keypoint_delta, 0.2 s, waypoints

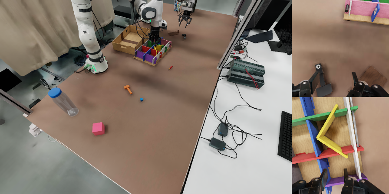R 61 713 1114, -5 100 -6, 73 -1 -68, 36. L 397 745 1514, -27 83 -49, -90 -4 43, 66. Camera 858, -2 81 59, 100 2 0

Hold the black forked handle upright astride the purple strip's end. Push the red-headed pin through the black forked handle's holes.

R502477481510501510476495475 L525517567527497456550492500
